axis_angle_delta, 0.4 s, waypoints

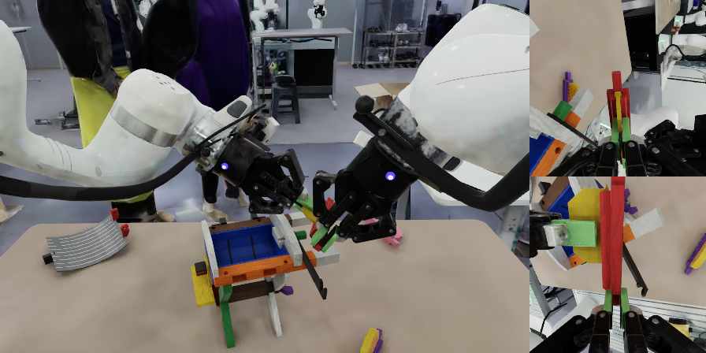R 376 -91 242, 12 51 -85, -21 -82 -53, 11. L 454 -79 248, -21 -83 -51, -14 -49 86, 4. Camera -90 -28 567, 90 3 -44, 3 -100 -2

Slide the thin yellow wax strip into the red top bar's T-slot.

right position: -0.1 0.1 -0.1; rotation: -0.42 0.63 -0.65 0.7; gripper: 0.0
left position: -1.4 0.4 0.0; rotation: -0.70 -0.72 0.02 0.6; gripper: 0.0
